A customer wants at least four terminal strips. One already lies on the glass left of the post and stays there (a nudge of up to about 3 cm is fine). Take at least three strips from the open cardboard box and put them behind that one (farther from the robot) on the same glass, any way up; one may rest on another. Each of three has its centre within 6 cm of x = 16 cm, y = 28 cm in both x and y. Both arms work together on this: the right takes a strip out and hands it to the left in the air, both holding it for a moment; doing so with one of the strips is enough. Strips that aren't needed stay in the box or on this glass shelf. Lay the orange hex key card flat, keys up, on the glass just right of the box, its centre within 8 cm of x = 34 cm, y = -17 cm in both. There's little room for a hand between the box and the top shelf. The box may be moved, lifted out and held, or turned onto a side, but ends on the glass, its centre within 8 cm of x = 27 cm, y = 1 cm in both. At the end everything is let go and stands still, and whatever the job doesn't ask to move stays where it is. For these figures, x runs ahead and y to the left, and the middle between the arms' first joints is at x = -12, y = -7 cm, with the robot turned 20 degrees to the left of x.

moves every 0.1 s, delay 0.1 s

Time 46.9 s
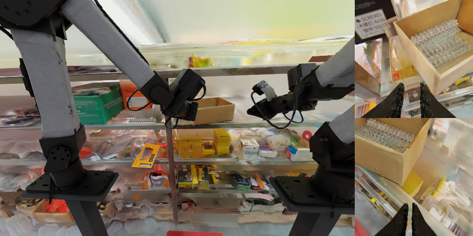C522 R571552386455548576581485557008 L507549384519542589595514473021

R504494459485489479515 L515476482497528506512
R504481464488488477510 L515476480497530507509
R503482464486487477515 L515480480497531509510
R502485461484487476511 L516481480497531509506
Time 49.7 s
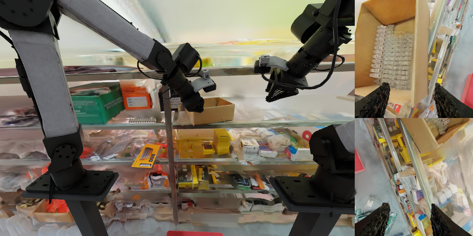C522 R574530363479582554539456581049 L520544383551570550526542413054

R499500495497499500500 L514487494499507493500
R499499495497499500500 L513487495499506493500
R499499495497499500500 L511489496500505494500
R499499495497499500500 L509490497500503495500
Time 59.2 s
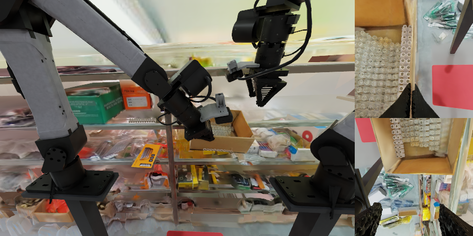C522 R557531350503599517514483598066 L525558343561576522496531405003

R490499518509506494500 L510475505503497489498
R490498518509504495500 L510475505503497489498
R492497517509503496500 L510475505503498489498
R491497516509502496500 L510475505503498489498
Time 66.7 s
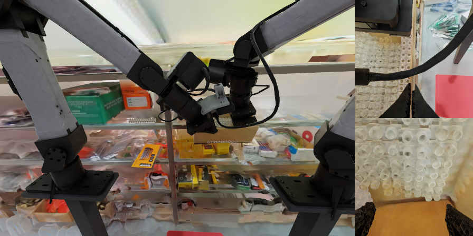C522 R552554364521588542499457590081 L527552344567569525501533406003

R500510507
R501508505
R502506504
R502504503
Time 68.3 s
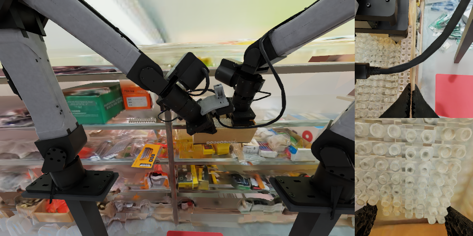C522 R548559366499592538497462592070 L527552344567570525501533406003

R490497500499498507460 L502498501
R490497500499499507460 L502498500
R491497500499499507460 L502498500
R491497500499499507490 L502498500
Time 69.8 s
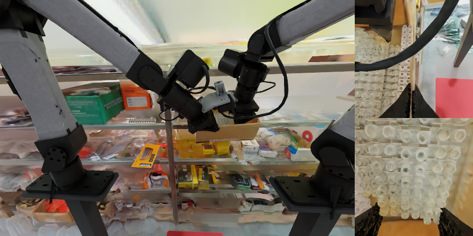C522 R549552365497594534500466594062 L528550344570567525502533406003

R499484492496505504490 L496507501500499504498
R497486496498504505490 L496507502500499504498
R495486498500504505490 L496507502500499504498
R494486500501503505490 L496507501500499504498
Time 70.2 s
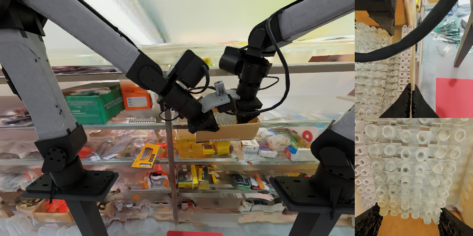C522 R550551363499595531502469595062 L528550344570567525502533406003

R494486501501503505490 L496507501499499503498
R494486501501503505490 L496507501499499503498
R494486501501503505490 L496507501499499503498
R494486501501503505490 L496507500499499504498
R494486502501503505490 L496507500499500504498
R494486502501503505490 L496507500499500503498
R495489501501502505490 L496507500499499504498
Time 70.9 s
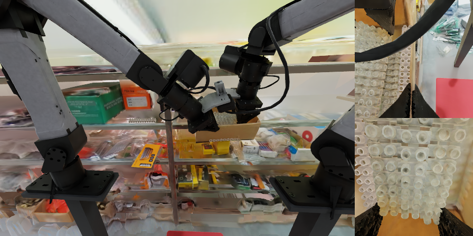C522 R550550362499595530503470595062 L528550344570567525502534406003

R495491500501501504490 L496507500499500504498
R496492500501501504490 L496507500499500504498
R496492500501501504490 L496507500499500504498
R496492500501501504490 L496507500499499504498
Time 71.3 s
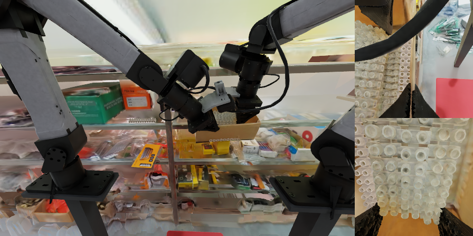C522 R550549363499595531504469595062 L528550344570567525502534406003

R496493500500501504490 L496507500499500504498
R496494500500501503490 L496507500499500503498
R496494500500501503490 L496507500499500503498
R496494500500501503490 L496507500499500503498
R496494500500501503490 L496506500499500503498
R496494501500501503490 L496507500499500503498
R496493501500502503490 L496507500499500503498
R496493501500501503490 L496507500499500503498
R496494501500501503490 L496506500499500503498
R496493501501501503490 L496507500499500503498
R496493501501501503490 L496506500500500503498
R497490500500502503490 L496506500499500503498
R498487499500503503490 L496506500499500503498
R500478496499505504490 L496506500499500503498
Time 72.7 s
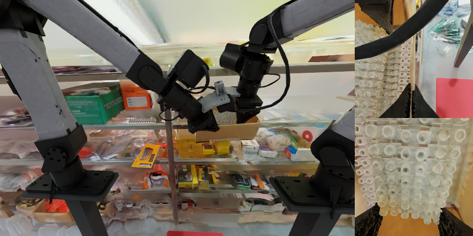C522 R550549362498595530504470595062 L528550344570567525502534406003

R502470493498507505490 L496506500499500503498
R507462490498507506490 L496506500499500503498
R512458487497507507490 L496506499499500503498
R522460485496506508490 L497506498
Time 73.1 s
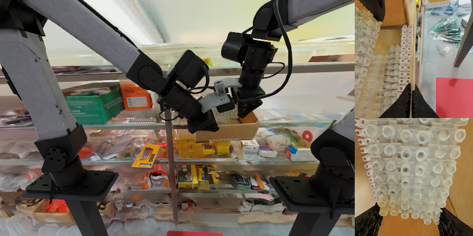C522 R550542361497595530507470595062 L528550344569567525502533406003

R529463485496505509490 L498504499
R522475486496502507490 L499504499
R524483486498498508490 L499502504501499502498
R527488488499496510490 L500500510502497502498
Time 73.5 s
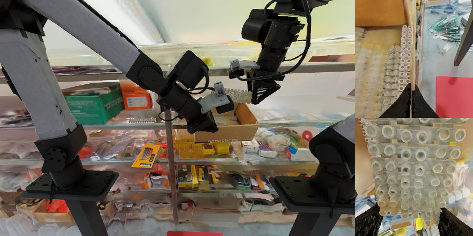C522 R559531360493595531520471594062 L527551344569568525502533406003

R529490490500497510490 L500499513503497502498
R529493490501495511490 L502494526506494502498
R526497489500492512490 L503491538509491503498
R523499490500492511490 L503491540509490503498
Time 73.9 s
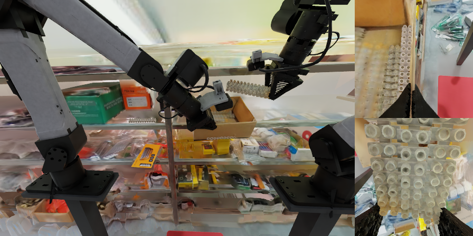C522 R573527358487594533527472592062 L527549348567568529504535406003

R512500491501489510490 L502494543510489504498
R502500492501488510490 L501496543510489505498
R499500494501489510490 L500497545510489506498
R496500495500492508490 L500498548509489505498
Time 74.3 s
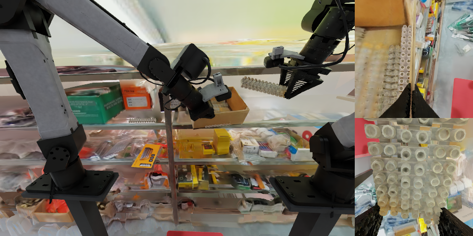C522 R582527357482592534527471592062 L529545361563565541514543411003

R491500497500493507490 L500499549508490505498
R489500497500494507490 L500502538506493504498
R490500498499496506490 L500506535504496504498
R491500497499497506490 L501510533502498503498
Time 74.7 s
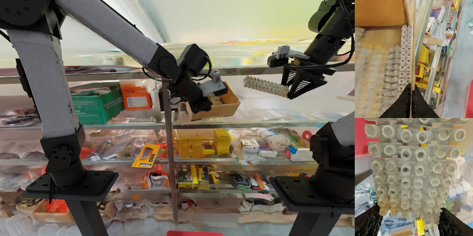C522 R583527356479592534524471593062 L528544375557564551521548415003

R491500497498498506490 L503513530500499501498
R491500497498498506490 L505515523498501500498
R491500497499498506490 L509516511498503498509
R491500498499498506490 L513514504498504496500
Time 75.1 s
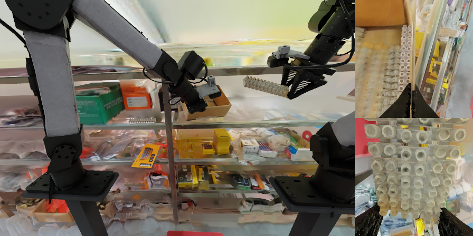C522 R582527356479592534523471593062 L525548384552567554523549416003

R491500498499498506490 L513511503499504496514
R492500498499498506490 L511511503499503496506
R492500498499498506490 L506511505499502498508
R491500498499498506490 L504515502498503501505
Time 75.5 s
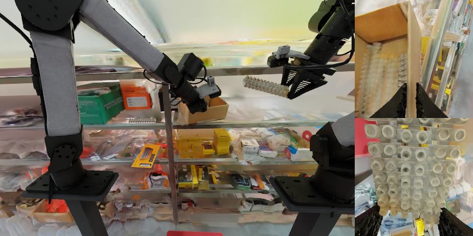C522 R582527356479592534523471593062 L526548388555563555525550417012

R487503497499497506490 L503516500498504503525
R483505497499495505490 L502515501499504503521
R474512496498491505490 L502515502499504503532
R466517496498488504490 L500514505499504503522
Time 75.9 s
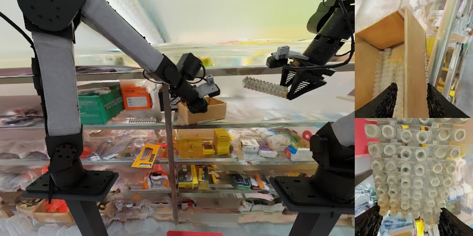C522 R581528356478592532520472594062 L526547390555562556525552418042

R462520496499487503490 L496510501499503503515
R463520499500488501490 L493506496499503503505
R465520502501489500490 L487497485498503502500
R467519503501491500490 L479487476498503501500
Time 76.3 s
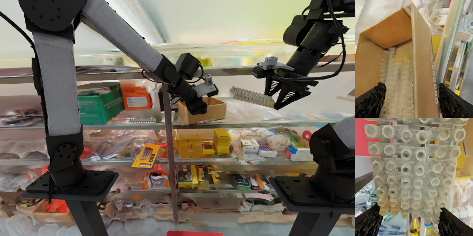C522 R569534353472593524502476597062 L525547392555561557524554419063

R477514505502495500490 L478490476497503502500
R476515505502495500490 L480498476496503504500
R472517505501493500490 L483510477494503506500
R467521504500490500490 L481520472491503507508
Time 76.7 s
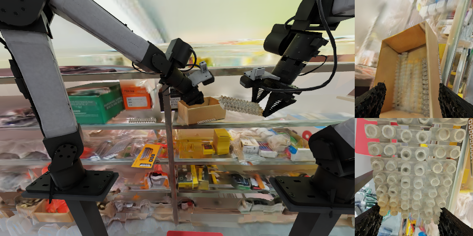C522 R560539352471593521490475596062 L521535390559555559527556421063

R467522504500490499490 L480519469490503504508
R475517506501494500490 L477516460488504501509
R481512506501497501490 L476514452485504498506
R487507507501499501490 L478513450484504497500
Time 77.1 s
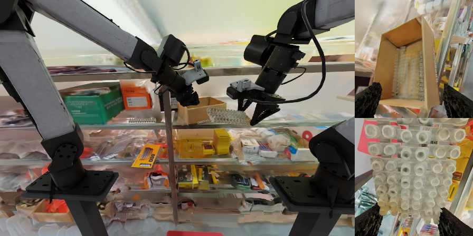C522 R551545351471594516476476594062 L515533384559556558527554420074

R491506505 L479513449483504496507
R494505503 L478516448482504496507
R496504502 L476518446481505496500
R497504501 L483518444483506496508
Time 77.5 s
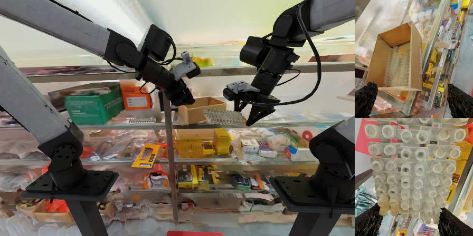C522 R549546352471594517475475594062 L508528372567553552530545416082

R497504501 L490519442484507496508
R497504501 L495522445485507497500
R497504501 L500525448486507497500
R497504501 L505524451489506497500
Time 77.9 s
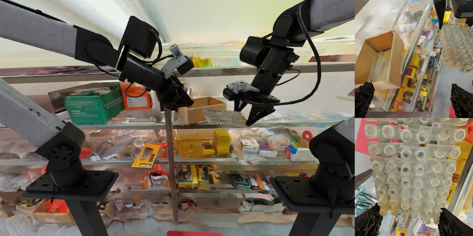C522 R549546352471594517475475594062 L507526356576549543527536411090

R497504501 L508523456491505497500
R497504500 L515520469493503496500
R497502500 L520518482495500495500
R497501500 L525522495496498497500
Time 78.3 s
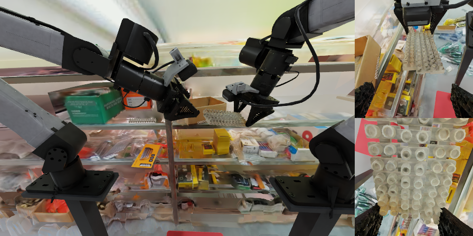C522 R549547353471594517476475594062 L511529343582547532520529406090

R498500500 L525526501497498499500
R498500499 L519523504497498500500
R498500499 L516518504498498499500
R498500499 L513516503
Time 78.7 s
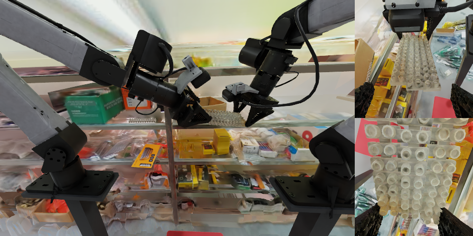C522 R549547353471594517476475594062 L518534343583546531520528406090

R498500499 L512517503497499501500
R498500499 L510516503497499501500
R498500499 L509514503497499501500
R498500499 L508510502
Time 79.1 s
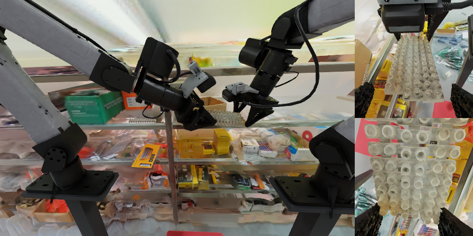C522 R549547353471594517476475594062 L521537344583546532520528406090

L508509501
L509509501
L510509502
L508508501
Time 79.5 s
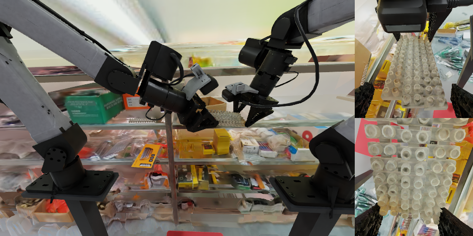C522 R549547353471594517476475594062 L523538345583546532521527406090

L506506500
L504505499
L503506499
L503507499
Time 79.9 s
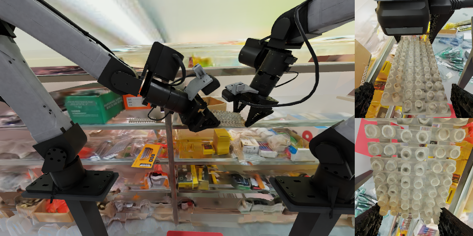C522 R548547353471594517476475594062 L524538345583546532521527406090

L503507499
L503508499
L503508499
L503508499
L503508499
L502508499
L502507499
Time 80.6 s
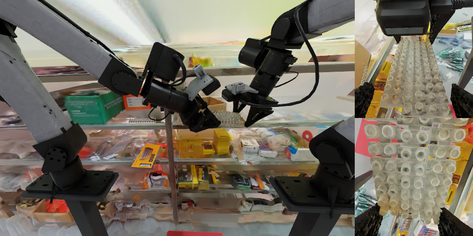C522 R548547352470594517476476594062 L524539345583546532521527406090

L501503499
L501502499
L501502499
L501502499
L501502499
L501502499
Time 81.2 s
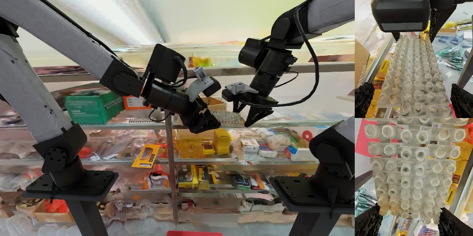C522 R548547352470594517476476594062 L524539345582547532521527406090

L501502499
hold
hold
hold
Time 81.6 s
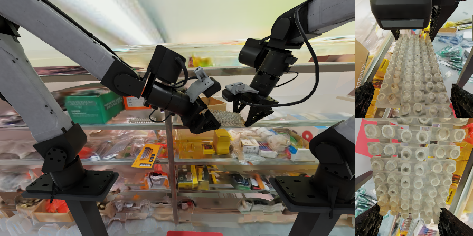C522 R548547352470594517476476594062 L524540345582547532522526406090

hold
hold
L500500499500500500460
L500500499500500500460
L500500499500500500460
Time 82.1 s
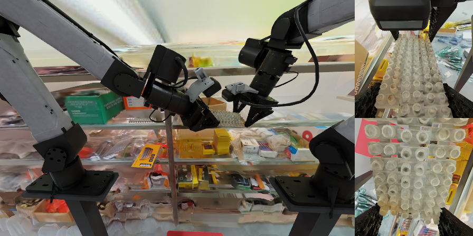C522 R548547352470594517476476594062 L525540345582547532522526406070

L500499500501499500460
L500499500501499500460
L500499500501499500460
hold
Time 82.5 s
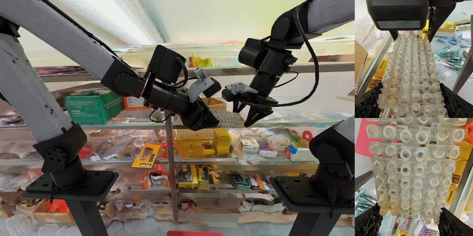C522 R548547353470594517476476594062 L525540345582547531521525406063

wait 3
R500500500500500500522
R500500500500500500522
R501500500500500500519
hold
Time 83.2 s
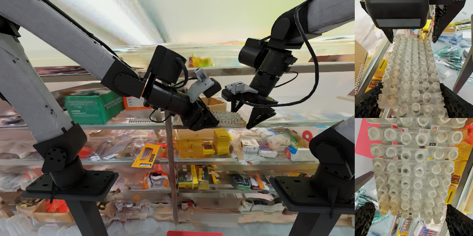C522 R548547352469594517476476594082 L525540345582548531521525406063

hold
R502500500
R503499500
R504498500
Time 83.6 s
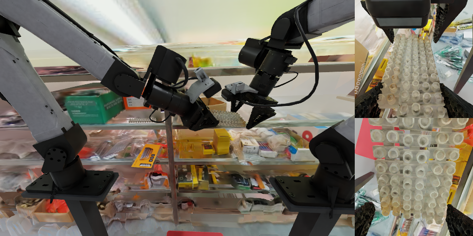C522 R548547352469594516476476594083 L525540345582548532522526406063

R507495500 L492499498499500500490
R509492499 L483499496499500502490
R511488498 L470496497498495500490
R513484499 L459495498498490499490
R514480498 L458500501496483498490
R514479497 L462505506495478498490
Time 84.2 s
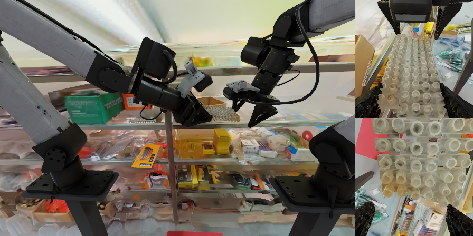C522 R549545353469594517476475594083 L518535344582545536527524407063

R514481495 L466510510494474498490
R514483494 L467512513493472498490
R512486494 L467511514493471497490
R510488494 L466509515494470497490
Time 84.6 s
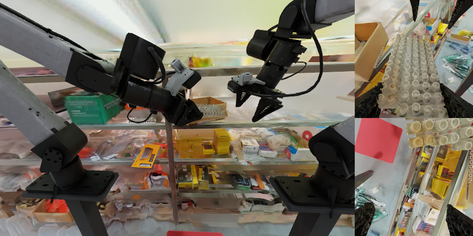C522 R552541353469593518477474594083 L511534344575544549547517413063

R507490494 L465509515494470497490
R506492495 L464508515495470497490
R506492496 L465504515495470496490
R506492497 L466499515496470495490
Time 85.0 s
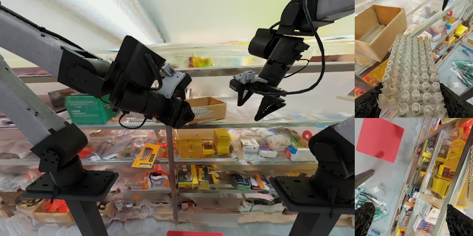C522 R553540353469594517476475594083 L504537345563545564567509427063

R500496499502501501485 L463497516497470496490
R493500500504502503485 L458500517498471499490
R482508504507502506476 L449504519500474503490
R472518506508504509483 L442506521501477505490
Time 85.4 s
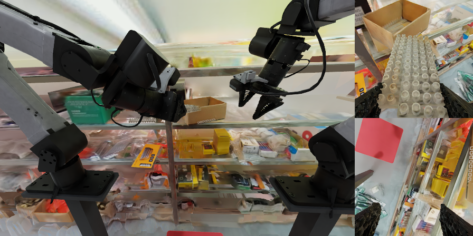C522 R552541352468593518476473593065 L496534348549546574584498446063

R472518510508505509492 L445505520503481506490
R469515516510507511487 L447500520504483505490
R466513521512508513487 L447500521504484505490
R464514522513509513493 L447501522504485506490
